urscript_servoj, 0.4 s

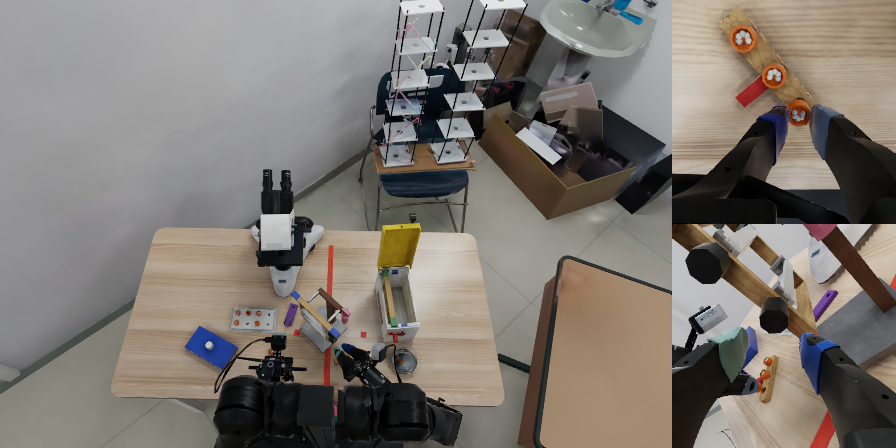R joints 2 36 -66 66 57 33 52, 214 -35 116, 66 75 -2, 52 -48 -70, 35. L joints 17 -16 16 103 -11 21 60, 172 144 34, 27 0 -96, -1 -100 0, 14. Camera -104 -26 1325, 52 1 -85, 3 -100 1
servoj([0.0424, 0.6344, -1.1464, 1.1516, 0.9888, 0.5677, 0.9079]) # right
rq_move(167) # right
servoj([0.2944, -0.2726, 0.2758, 1.7985, -0.1994, 0.3599, 1.0495]) # left
rq_move(218) # left

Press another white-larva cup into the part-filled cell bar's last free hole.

rq_move(164) # right
servoj([0.2823, -0.2605, 0.2762, 1.7405, -0.2091, 0.3450, 1.0003]) # left
rq_move(234) # left
